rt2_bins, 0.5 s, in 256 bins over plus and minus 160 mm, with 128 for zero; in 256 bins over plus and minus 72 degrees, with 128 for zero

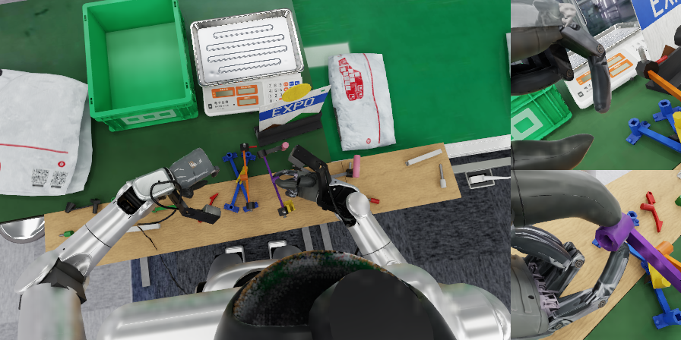R 313 -70 151, -16 99 -3, 54 6 -84, 17, tips 64 142 99, 66 141 131, 26 100 80, 23 99 84, 8 124 87. L 339 115 143, 14 -26 -96, -51 81 -29, 18, tips 38 -135 107, 22 -133 144, -11 -109 87, -17 -111 85, -26 -133 88. Camera 155 10 1008, 22 -3 -98, -13 -99 0

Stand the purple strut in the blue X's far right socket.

0 154 143 93 128 143 110 255 128 128 128 128 128 128 128 128 128 128 128 128 128 128 128 139 138 117 129 132 129 203 128 128 128 128 128 128 128 128 128 128 128 128 128 128 128
